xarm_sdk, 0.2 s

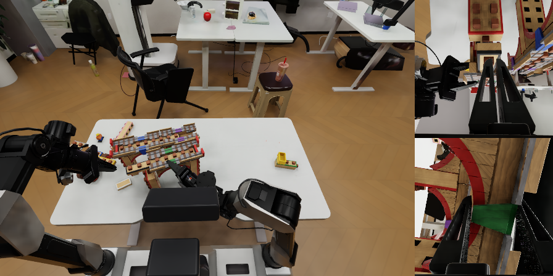R 266 57 210, 67 74 -1, -11 12 99, 41. L 237 243 250, 22 -50 -84, 94 34 4, 3. Camera -86 -54 804, 62 -4 -78, -4 -100 1
right.set_servo_cartesian([265.8, 57.0, 210.1, 90.8, 9.5, 138.0])
right.set_gripper_position(366)
left.set_servo_cartesian([236.6, 243.3, 250.4, 176.9, 33.2, 108.0])
left.set_gripper_position(25)

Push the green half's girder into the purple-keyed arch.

right.set_servo_cartesian([264.9, 59.9, 197.8, 91.7, 9.8, 138.1])
right.set_gripper_position(0)
left.set_servo_cartesian([236.5, 243.4, 250.4, 176.9, 33.2, 108.0])
left.set_gripper_position(24)
